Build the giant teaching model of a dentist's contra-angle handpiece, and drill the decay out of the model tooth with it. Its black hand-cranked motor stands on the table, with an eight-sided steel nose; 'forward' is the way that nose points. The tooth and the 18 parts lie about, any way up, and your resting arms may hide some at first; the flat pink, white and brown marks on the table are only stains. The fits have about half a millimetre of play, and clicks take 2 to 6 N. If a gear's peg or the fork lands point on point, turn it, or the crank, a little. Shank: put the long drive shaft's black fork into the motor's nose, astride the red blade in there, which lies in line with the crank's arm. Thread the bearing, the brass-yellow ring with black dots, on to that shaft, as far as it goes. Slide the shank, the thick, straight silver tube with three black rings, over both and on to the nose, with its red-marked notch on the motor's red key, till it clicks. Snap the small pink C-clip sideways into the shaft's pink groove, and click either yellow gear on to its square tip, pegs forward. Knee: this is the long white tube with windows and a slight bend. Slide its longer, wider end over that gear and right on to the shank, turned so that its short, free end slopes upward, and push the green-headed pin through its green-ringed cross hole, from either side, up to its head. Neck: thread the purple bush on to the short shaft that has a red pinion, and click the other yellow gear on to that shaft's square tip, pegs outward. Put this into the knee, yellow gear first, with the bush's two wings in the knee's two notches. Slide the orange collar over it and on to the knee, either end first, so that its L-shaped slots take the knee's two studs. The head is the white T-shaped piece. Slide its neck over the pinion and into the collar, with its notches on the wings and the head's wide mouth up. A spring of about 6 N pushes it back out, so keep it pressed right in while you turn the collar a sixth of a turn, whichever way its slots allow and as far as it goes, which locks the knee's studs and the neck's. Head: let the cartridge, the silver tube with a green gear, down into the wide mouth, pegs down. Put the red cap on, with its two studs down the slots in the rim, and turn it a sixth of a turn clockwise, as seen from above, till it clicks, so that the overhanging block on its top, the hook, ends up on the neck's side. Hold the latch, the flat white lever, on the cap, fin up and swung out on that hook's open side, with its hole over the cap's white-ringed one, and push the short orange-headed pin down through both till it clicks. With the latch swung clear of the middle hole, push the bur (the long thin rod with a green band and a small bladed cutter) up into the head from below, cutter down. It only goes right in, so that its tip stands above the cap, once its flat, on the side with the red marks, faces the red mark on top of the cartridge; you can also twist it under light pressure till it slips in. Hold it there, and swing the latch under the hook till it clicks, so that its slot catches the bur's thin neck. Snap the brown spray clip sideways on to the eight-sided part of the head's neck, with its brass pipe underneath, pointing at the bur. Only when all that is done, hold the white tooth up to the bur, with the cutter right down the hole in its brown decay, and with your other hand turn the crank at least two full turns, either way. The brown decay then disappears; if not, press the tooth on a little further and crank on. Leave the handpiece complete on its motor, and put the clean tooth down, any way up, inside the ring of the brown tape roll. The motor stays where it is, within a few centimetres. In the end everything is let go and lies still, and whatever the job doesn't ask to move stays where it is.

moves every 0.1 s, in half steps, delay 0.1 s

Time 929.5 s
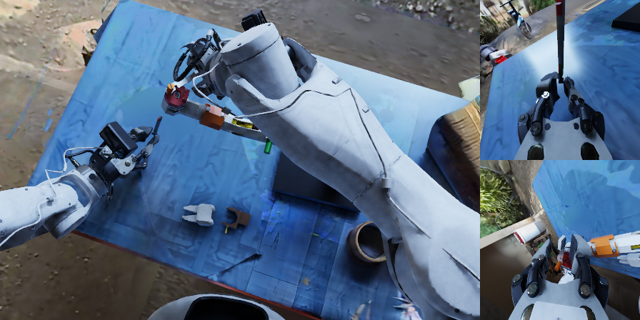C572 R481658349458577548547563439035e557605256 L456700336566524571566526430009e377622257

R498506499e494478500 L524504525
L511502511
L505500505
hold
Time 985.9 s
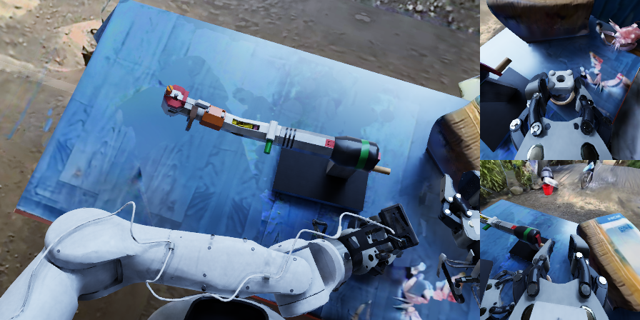C572 R590652296491526596600500510030e613614161 L573686273582550529533501406048e443646263

L494550502
L498548499
L499540498
L499532498
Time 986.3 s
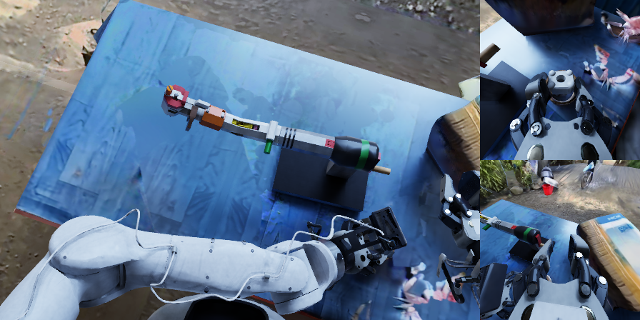C572 R590652296491526596600500510030e613614161 L572694274581550529533501406048e443649261

L500518500
L499508498
Le498508494
hold
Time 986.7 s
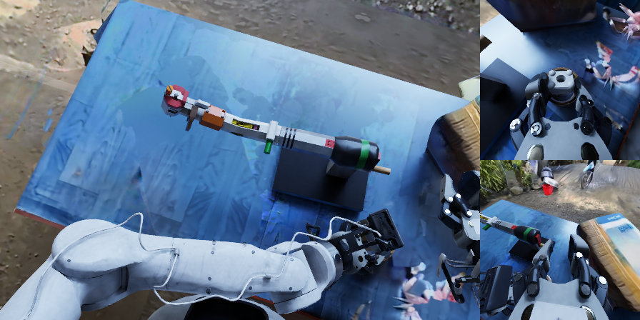C572 R590652296491526596600500510030e613614161 L572696274581550530533502406048e443650260

hold
hold
hold
L498500501498500501514
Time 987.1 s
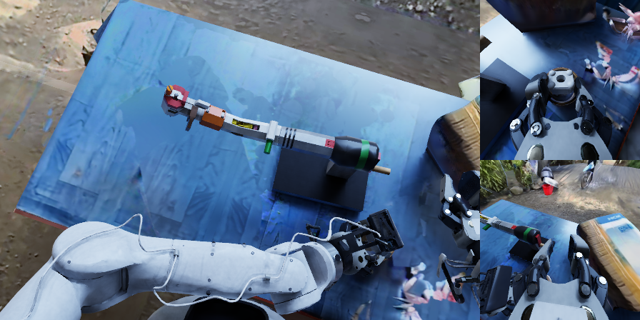C572 R590652296491526596600500510030e613614161 L572696274582550530533501406048e443651259

L498500501498500501511
L500500500499500498509
hold
hold
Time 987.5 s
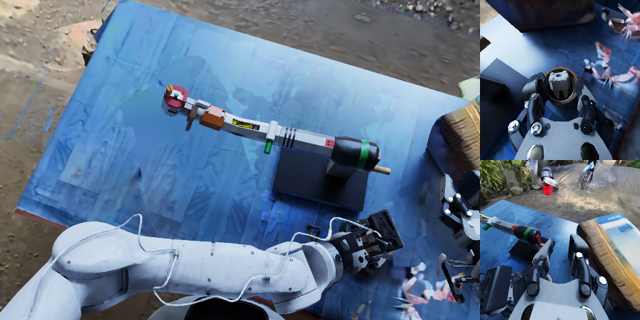C572 R590652296491526596600500510030e613614161 L573696273582549529533500406057e443651259

L497502503
L497502503
hold
L498494501
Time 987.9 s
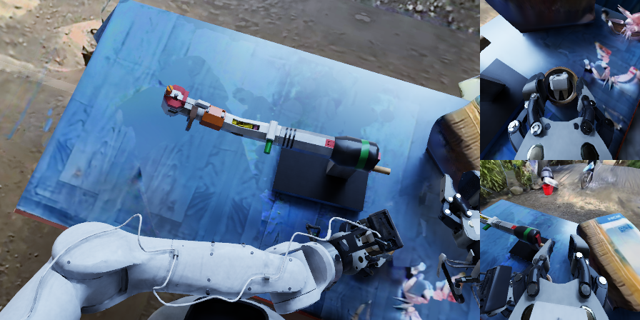C572 R590652296491526596600500510030e613614161 L573696274582549529533501406057e442651259

L498484501
L501458502
L501434504
L480422510501498498500
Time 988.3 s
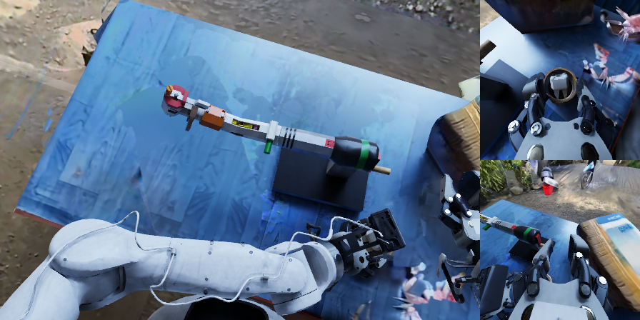C572 R590652296491526596600500510030e613614161 L572690273582550529533500406057e440649261

L457422516501496498500
L417440532503492497500
L391452541503488497500
L374466548503484497500e381506496
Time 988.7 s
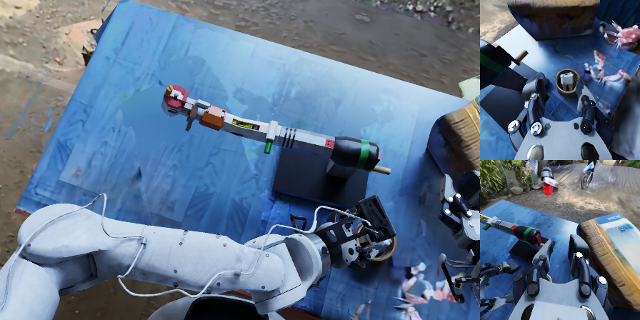C572 R590652296491526596600500510030e613614161 L557679279580549534539501408057e427646265

L377462543505484495500e381506482
L374468540504482493500
L375466542505482495500
L373464544505480495500
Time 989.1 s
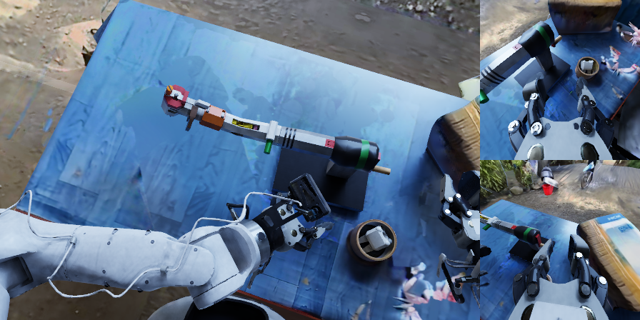C572 R590652296491526596600500510030e613614161 L531672288577545546550503413057e404645262

L376462545507478494500
L373466544507478494500e396484440
L373468542504478493500e399480431
L373468542504476493500
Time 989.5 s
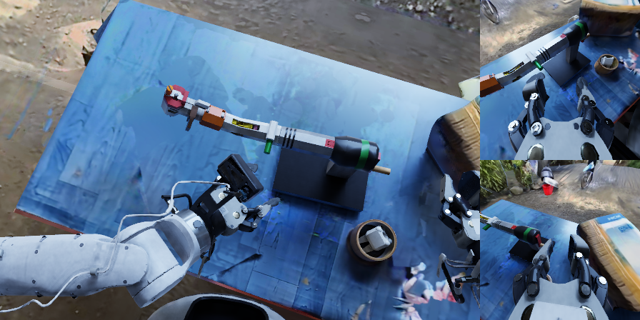C572 R590652296491526596600500510030e613614161 L506665298571539559563504422057e383639252

L373468544507476494500
L373468544507476494500
L371468545507478494500
L373468544507478496500
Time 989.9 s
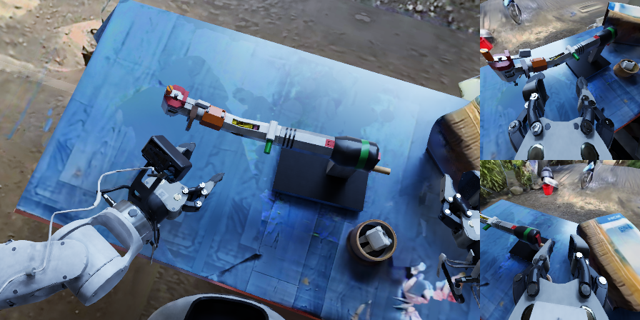C572 R590652296491526596600500510030e613614161 L481659307562533571575503434057e367628239

L371468545505478496500e448418434
L373468542505480496500e457410437
L371470545505480496500
L369472545506480498500
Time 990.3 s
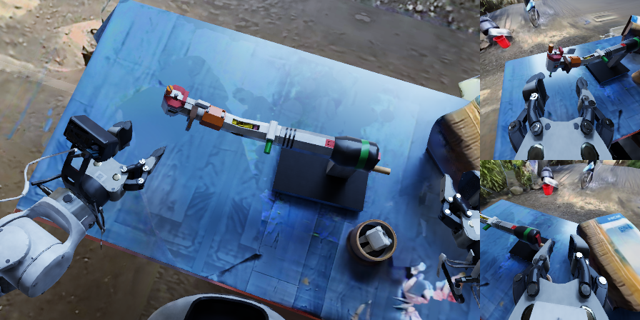C572 R590652296491526596600500510030e613614161 L455652315553528580583501445057e358610227

L368470548506480498500
L370470547504484499500
L370470547504486501500
L396476538504488501500
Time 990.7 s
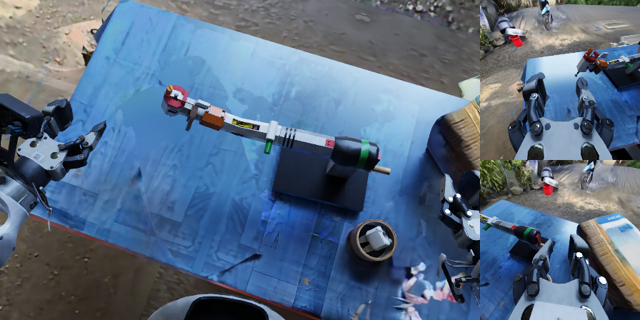C572 R590652296491526596600500510030e613614161 L430646324544525586589501454057e356592219

L427484527502490501500
L466492512
L487494506
hold
